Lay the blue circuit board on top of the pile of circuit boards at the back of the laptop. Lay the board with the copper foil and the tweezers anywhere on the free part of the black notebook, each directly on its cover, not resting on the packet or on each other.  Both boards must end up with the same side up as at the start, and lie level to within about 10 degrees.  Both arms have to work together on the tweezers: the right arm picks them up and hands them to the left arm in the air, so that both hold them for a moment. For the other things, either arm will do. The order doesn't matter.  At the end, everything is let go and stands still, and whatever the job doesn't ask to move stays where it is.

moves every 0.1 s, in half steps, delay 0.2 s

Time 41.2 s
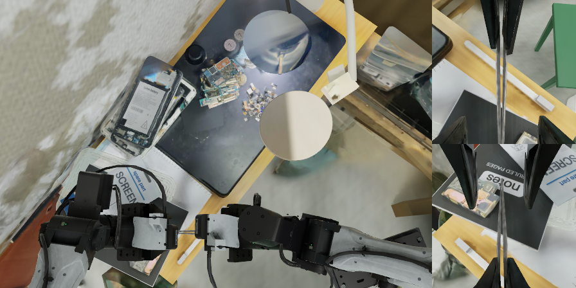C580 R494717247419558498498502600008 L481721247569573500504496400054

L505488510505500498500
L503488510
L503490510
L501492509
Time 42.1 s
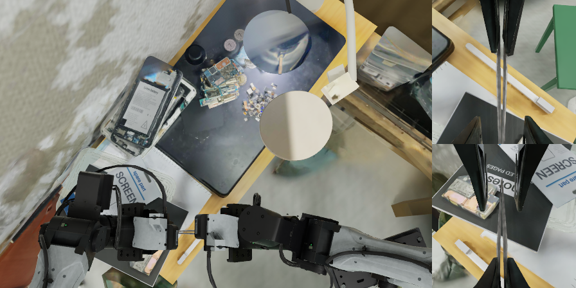C580 R494717247419558498498501600008 L481720247569572500504497400024

L501492509504500499493
L501492509504500499493
L501492509504500499493
L501492509
L501492509
L501492509
L501492509
R500500500498500499536 L502494507
R500500500498500499536 L502494505
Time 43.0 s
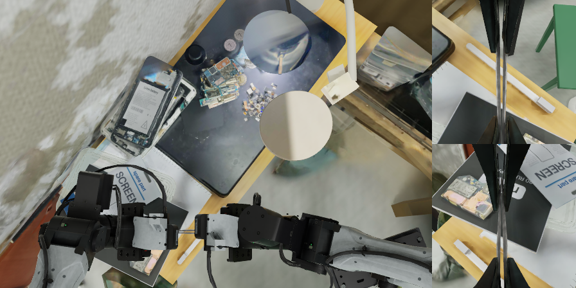C580 R494717247418558498498501600008 L481720247569572501504497400008

R500500500498500499523
L499506491
L499510491494500500493
L500510489494500500493
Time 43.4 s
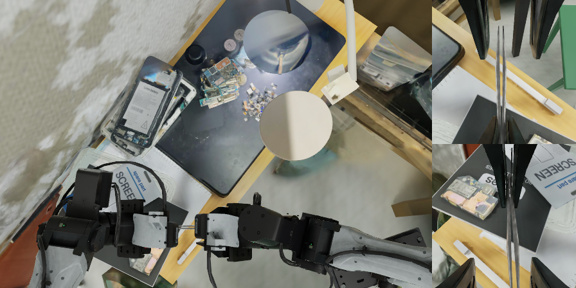C580 R494717247418558498498501600042 L482718249570572503503501400008

L500510489494500500493
L498512489494500500493
R515502499 L483504489493496502493
R530502500 L466496488493492502493
R543502499 L442484485493484502493
R556512499 L423478485494476504493
R547524498500500494500 L441486487497482503493
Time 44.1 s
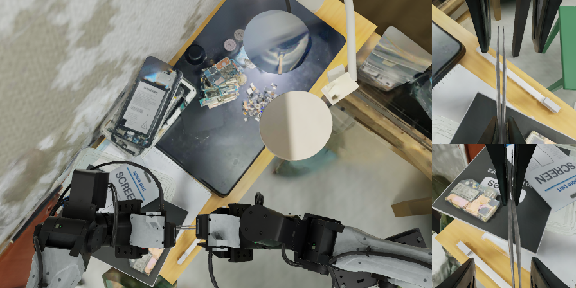C580 R495715247417556497498501600042 L480716249569572505506500400008

R537524498500498494500 L445492482496476505493
R530526500500498494500 L437498473493466508493
R528526499500498494500 L433504463488456509493
R522526497500498494500 L437522450480450508493
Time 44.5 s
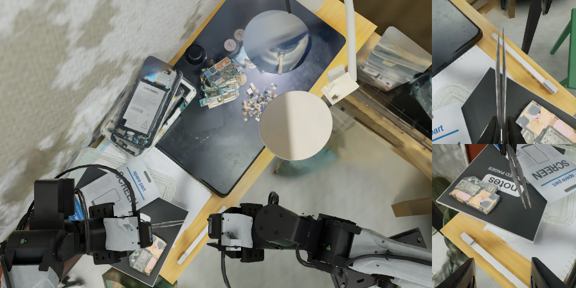C580 R500714247417555497498502600042 L470710250568572516519504402008

R520526497500498494500 L445540446474448508493
R520526499502500494500 L448548445472446507493
R520526499503500492500 L451572453472446507493
R518524498503500492500 L453594460475446506493
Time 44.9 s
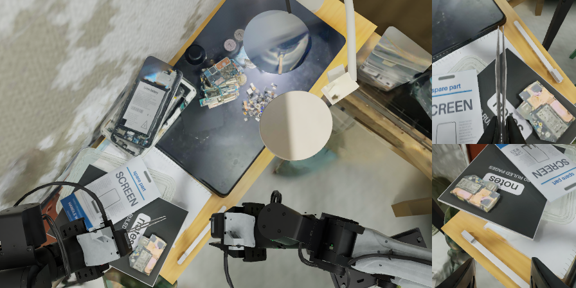C580 R500714247417555497498502600042 L461706246560573533541507409008

R517524500502500494500 L467612463473458503493
R515522499 L479610465472470501493
R515522499 L488600468474480501493
R515522499 L490588469476484502493
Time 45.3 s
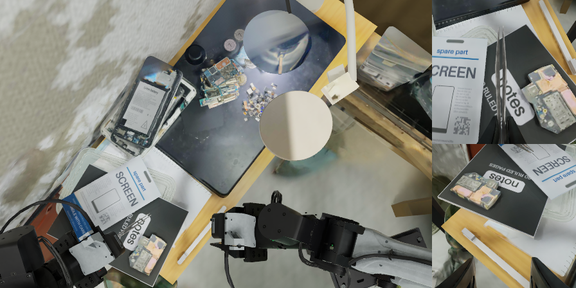C580 R501714247417556497498503600042 L456714244551574544560507420008

R515522499 L493582468477488500493
R515522499 L493576466477490500493
R515522499 L495572466477492500493
R513516500 L495568466478494501493
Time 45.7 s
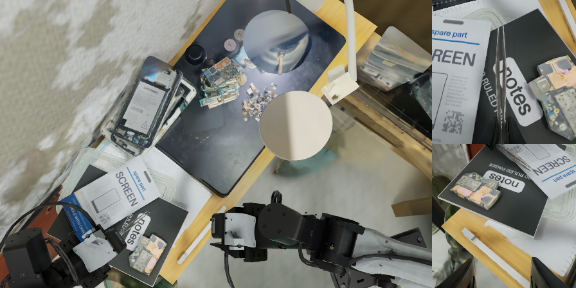C580 R501714247417556497498503600042 L455721244548575546564506424008

R508508503 L495566466478494501493
R503504503 L496562464478494501493
R503504503 L496562464480494501493
R503504503 L496562464480494501493
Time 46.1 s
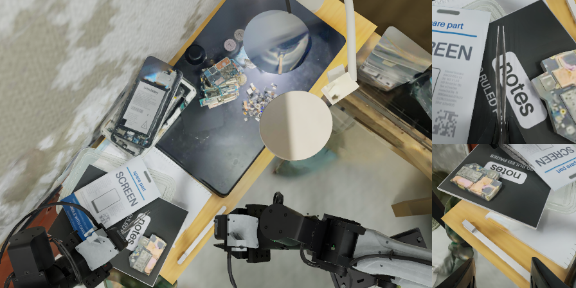C580 R502716247418558496497502600042 L455725244548575546565505424008

R502502505 L496558463478494501493
R501502504 L496552463478494501493
R501502504 L496548464480494501493
R501502504 L496546464480494501493
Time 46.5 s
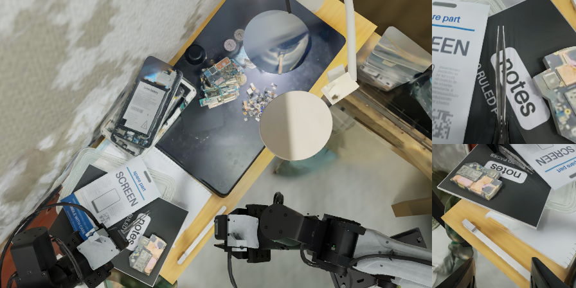C580 R503717246418558496497502600042 L455727244548575546565505424008

R501502504 L496546464480496501493
R501502504 L495546466480496501493
R503502503 L498546465480496501493
R503504503 L498544465482496502493
R501502503 L495544466482496502493
L495544466482496502493
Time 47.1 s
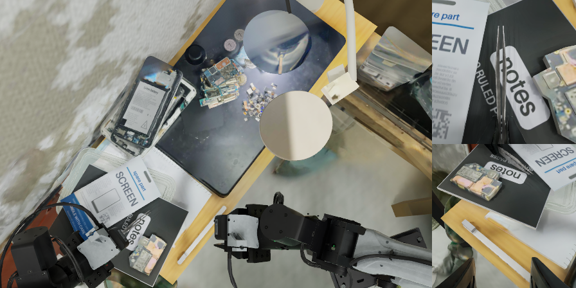C580 R503717247418558496497502600042 L454727244548575546565504424008

L495544466482496502493
L497544467482496502493
L497544467482496502493
L495544466482496502493
L495544466482496502493
L495544466482496502493
L498544465482496502493
L498544465482496502493
L497536473485496501493
L495530477487496502493
L497528478487496500493
L497528478487496500493
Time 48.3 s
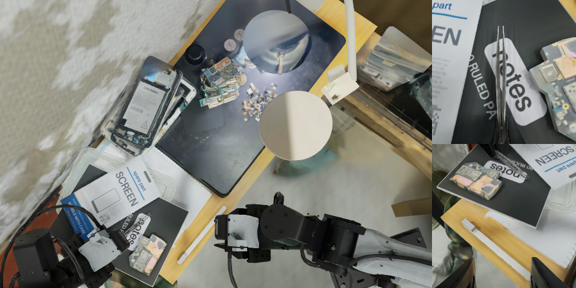C580 R503717247418558496497502600042 L454729243547577544566503425007

L497528478487498500493
L499526478487498500493
L499526478489498500493
L499524478489498500493
L500530477487498500493
L501536475485498499493
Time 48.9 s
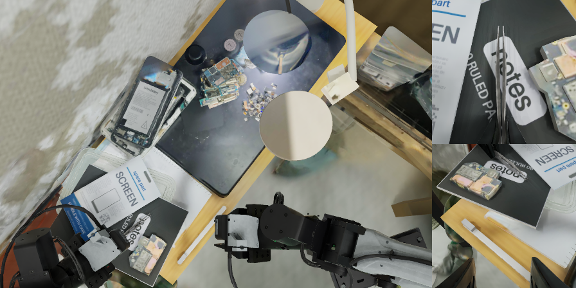C580 R503717247418558496497502600042 L454730243547577543566502425007

L501538475484498498493
L500540470481498500493
L500500500500500500493
L500500500
hold
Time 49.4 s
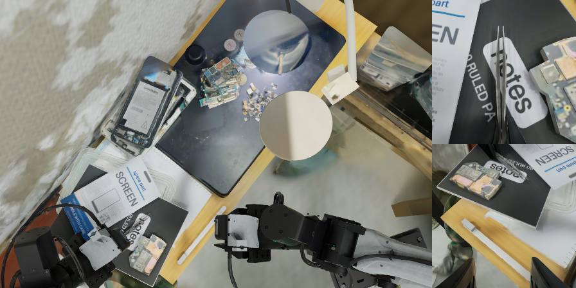C580 R503717247418558496497502600042 L455730243548576543565501424007

L496504499
L496504499498498499508
L496504499
L499502497498498499515
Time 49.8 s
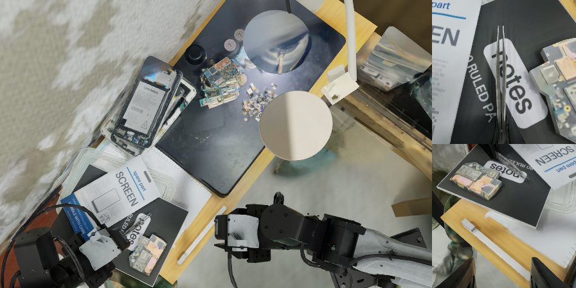C580 R503717247418558496497502600042 L455730243548576543565502424007

L499502497500500500515
L498500499500500500509
L498498499502500501500
L497484501
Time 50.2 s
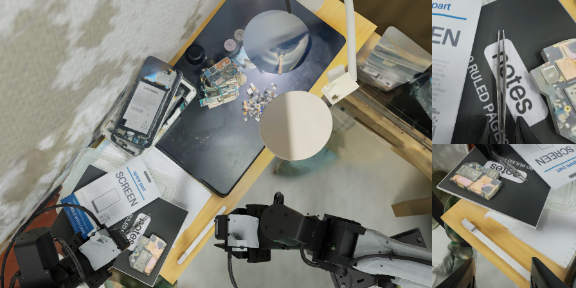C580 R503717247418558496497502600042 L455730243548576544565502424022

L499472504
L498448506
L495432507
L496424505
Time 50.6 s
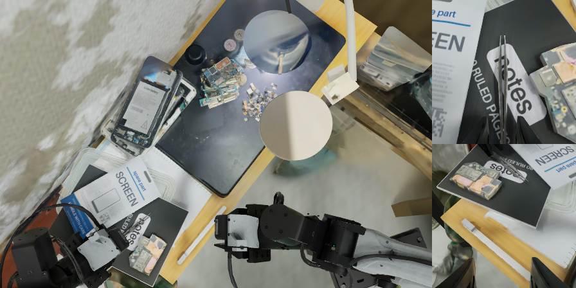C580 R503717247418558496497502600042 L455726243548576544565503424022

L497424501
L499438497
L499448497
L499468497
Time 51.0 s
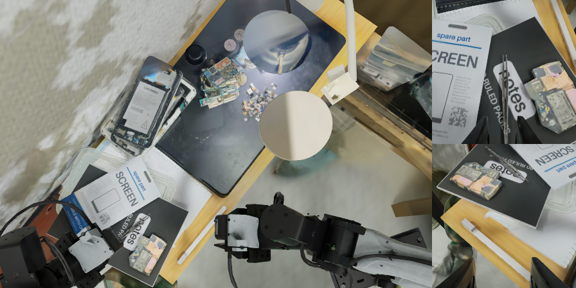C580 R503717247418558496497502600042 L455714244548576544565503424022

L499480497
L499492496
L499496496
L499498496
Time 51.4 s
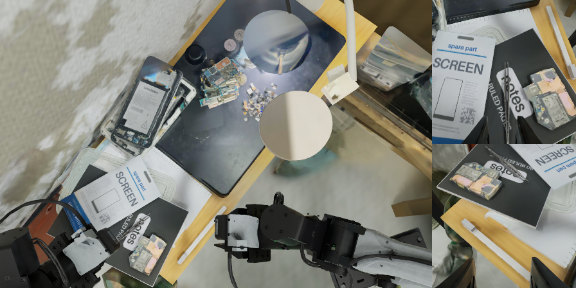C580 R503717247418558496497502600042 L455708244548575545565504424022

hold
hold
hold
hold
hold
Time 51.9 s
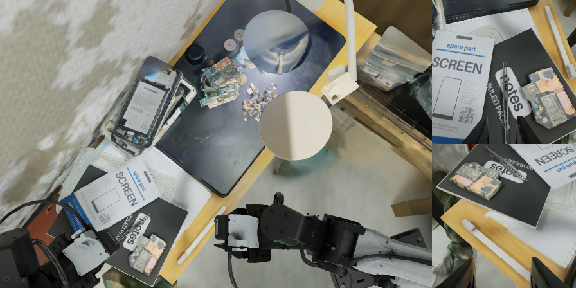C580 R503717247418558496497502600042 L455708243548576545565503424022

hold
hold
hold
hold
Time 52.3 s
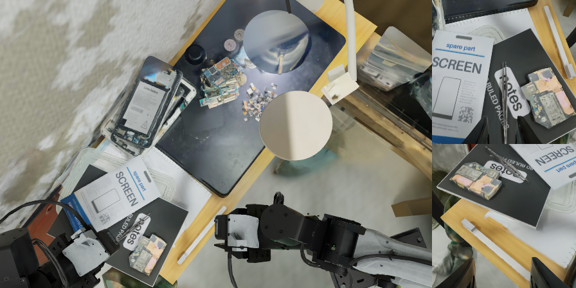C580 R503717247418558496497502600042 L455708243548576544565503424022

hold
hold
hold
hold
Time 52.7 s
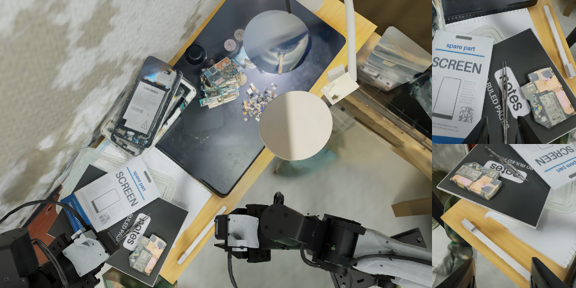C580 R503717247418558496497502600042 L455708243548576544565503424022

hold
hold
hold
hold
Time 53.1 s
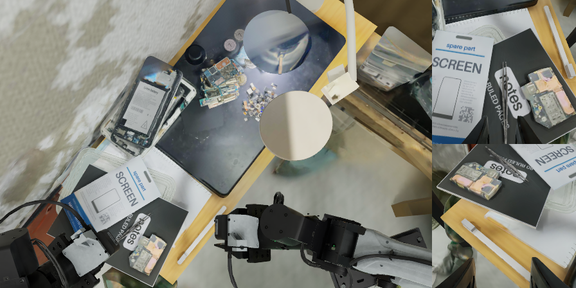C580 R503717247418558496497502600042 L455708243548576545565503424022

done
